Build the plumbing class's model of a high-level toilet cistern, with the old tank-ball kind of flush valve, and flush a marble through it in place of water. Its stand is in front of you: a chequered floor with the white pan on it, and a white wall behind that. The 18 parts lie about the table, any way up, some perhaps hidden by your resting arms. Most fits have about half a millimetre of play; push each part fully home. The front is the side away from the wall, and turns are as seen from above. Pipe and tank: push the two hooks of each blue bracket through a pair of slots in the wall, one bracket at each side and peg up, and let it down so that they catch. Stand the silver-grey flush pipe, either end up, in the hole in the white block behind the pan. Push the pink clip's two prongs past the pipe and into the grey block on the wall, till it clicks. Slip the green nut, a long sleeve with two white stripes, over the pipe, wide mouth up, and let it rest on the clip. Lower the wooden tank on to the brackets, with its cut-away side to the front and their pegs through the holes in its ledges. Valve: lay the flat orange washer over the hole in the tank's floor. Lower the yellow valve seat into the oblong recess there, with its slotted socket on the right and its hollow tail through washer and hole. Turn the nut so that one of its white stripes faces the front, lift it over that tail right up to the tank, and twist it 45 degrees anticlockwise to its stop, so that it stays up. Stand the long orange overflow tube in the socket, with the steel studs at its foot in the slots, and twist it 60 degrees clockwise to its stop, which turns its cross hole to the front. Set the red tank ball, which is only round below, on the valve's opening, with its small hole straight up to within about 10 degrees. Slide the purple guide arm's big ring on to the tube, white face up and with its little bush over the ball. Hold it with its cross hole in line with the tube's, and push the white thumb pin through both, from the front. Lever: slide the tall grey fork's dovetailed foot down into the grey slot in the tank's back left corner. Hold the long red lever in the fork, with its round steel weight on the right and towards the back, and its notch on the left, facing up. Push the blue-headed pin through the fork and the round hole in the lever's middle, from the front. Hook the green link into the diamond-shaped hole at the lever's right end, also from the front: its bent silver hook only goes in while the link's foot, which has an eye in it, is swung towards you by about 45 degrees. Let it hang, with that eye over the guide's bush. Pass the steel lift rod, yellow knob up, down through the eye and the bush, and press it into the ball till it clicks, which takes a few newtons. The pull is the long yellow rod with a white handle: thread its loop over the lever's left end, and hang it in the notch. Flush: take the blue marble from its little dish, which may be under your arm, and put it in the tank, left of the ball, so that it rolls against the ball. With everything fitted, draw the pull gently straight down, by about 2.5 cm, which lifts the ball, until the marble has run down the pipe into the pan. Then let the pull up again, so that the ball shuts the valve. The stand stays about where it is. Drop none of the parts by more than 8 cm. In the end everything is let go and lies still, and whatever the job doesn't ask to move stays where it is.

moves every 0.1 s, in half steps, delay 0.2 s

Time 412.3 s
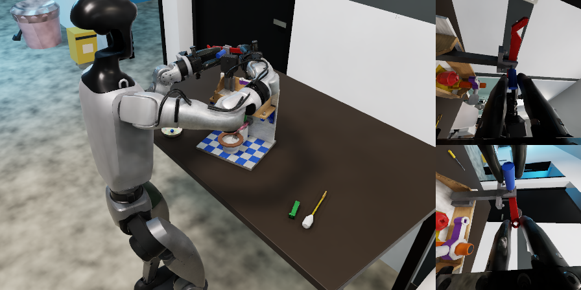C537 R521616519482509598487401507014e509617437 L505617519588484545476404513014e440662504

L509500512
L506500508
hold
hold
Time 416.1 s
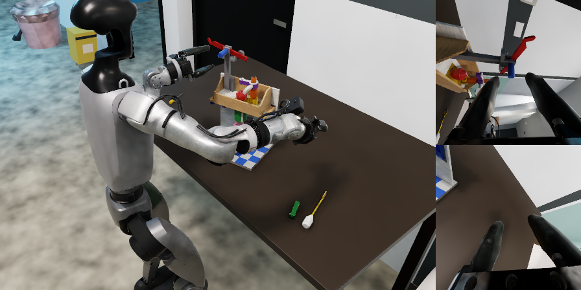C537 R570656466559556558575435488043e503623415 L497619517588484544476404513043e434664503

R453588390503550566500
R437580397507550566500
R430572403509550566500 Le502496510
R428556417511544558500 Le502496510
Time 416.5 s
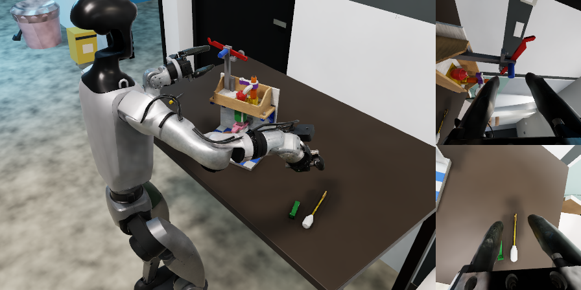C537 R563671447548577542586467462043e501624411 L497619517588484544476404513043e434664503

R435542437512538550500
R466534465505524528500
R494534490501512512500
R504526492496504504500
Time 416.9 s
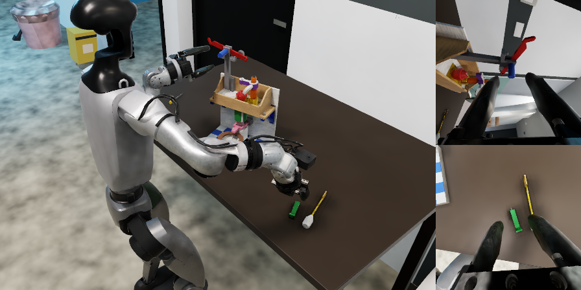C537 R552681435531587538580498440043e498624407 L497619517588484544476404513043e434664504

R499518484
R497508478494502500500
R497506484
R495504488
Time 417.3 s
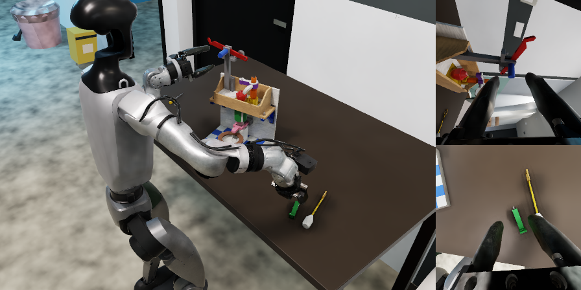C537 R552684436529588539578502437043e499626409 L497619517588484544476404513043e434664504

R499502486
R497502488
R500502492
R500500496
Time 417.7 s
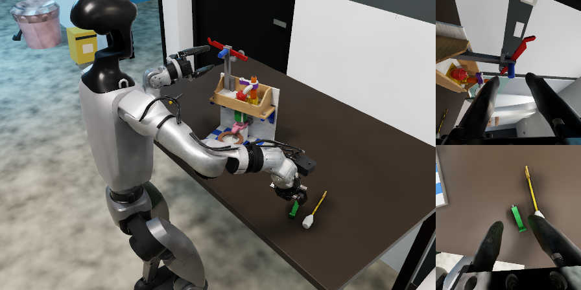C537 R552685435529588538578502437043e498626408 L497619517588484544476404513043e434664504

hold
hold
R502506500500500500493
R504512500500500500493
R506516502
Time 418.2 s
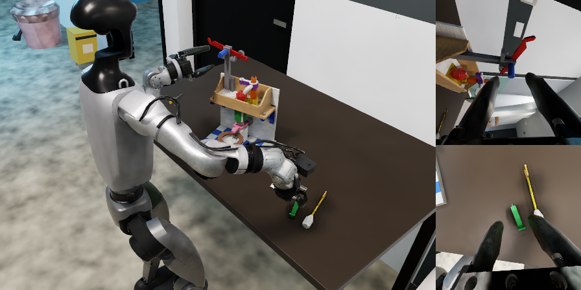C537 R551685435529588537578501437042e498626408 L497619517588484544476404513043e434664504

R504520502
R502520504498502502500
R500516502
R500516504
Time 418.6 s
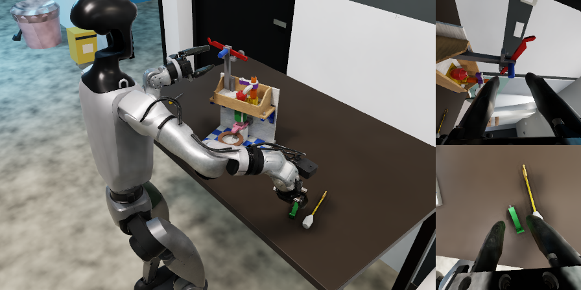C537 R553687435530588537577500436037e499628410 L497619517588484544476404513043e434664504

R500518506
R502518508
R502518508
R502520508
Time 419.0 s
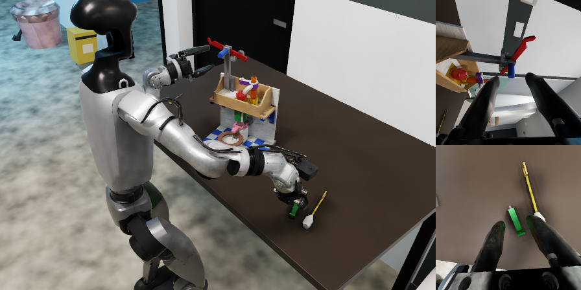C537 R554689435530588536576500435037e500629411 L497619517588484544476404513043e434664504

R500520508
R500516506
R500514506
R500516508
